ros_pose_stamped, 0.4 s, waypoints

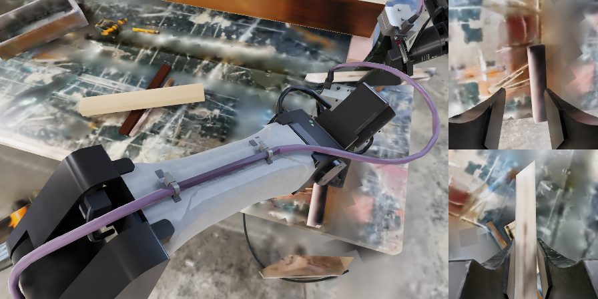R 500 -119 95, -7 88 -47, 99 13 11, 24. L 294 -13 86, 51 -24 -83, -31 -95 8, 48. Camera 45 115 624, 46 7 -89, 6 -100 -4
right_pose: {position: {x: 0.5003, y: -0.1189, z: 0.0948}, orientation: {x: -0.543, y: -0.663, z: -0.372, w: 0.357}}
right_gripper: {position: 0.0238}
left_pose: {position: {x: 0.2935, y: -0.0133, z: 0.0861}, orientation: {x: 0.946, y: -0.140, z: 0.281, w: 0.085}}
left_gripper: {position: 0.0477}

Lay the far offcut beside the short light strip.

right_pose: {position: {x: 0.5014, y: -0.1184, z: 0.0908}, orientation: {x: -0.543, y: -0.660, z: -0.372, w: 0.361}}
right_gripper: {position: 0.0000}
left_pose: {position: {x: 0.3625, y: 0.1274, z: 0.0951}, orientation: {x: 0.893, y: -0.356, z: 0.258, w: 0.091}}
left_gripper: {position: 0.0594}
